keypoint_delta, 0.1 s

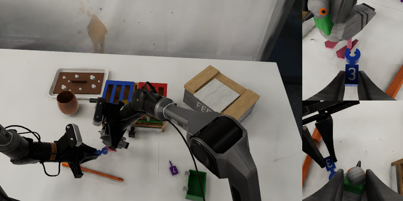R -148 716 456, -61 79 5, 6 -1 100, 25. L -192 774 411, 72 63 30, 38 1 -92, 15. Camera 821, 0 77 64, 100 0 0

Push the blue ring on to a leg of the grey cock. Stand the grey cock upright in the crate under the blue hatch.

R500498499502499527499500476 L500500505495498514507498486
